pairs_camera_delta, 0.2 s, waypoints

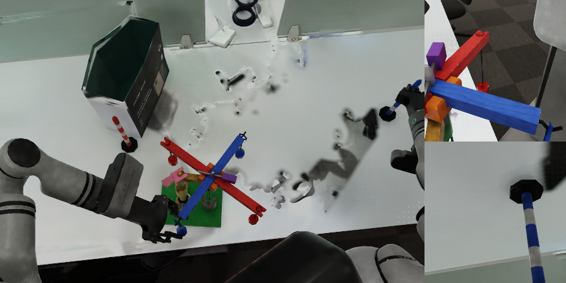R 497 -128 971, 23 -59 78, -96 -26 9, 12. L -70 164 767, 70 42 58, -25 90 -35, 34. Camera 1017, 0 -36 -93

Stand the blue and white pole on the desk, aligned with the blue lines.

R: position x=-23 y=-8 z=-28 rotation rx=+0.8 ry=-1.3 rz=-4.8 grip=-12 | L: position x=+0 y=+0 z=+0 grip=+1
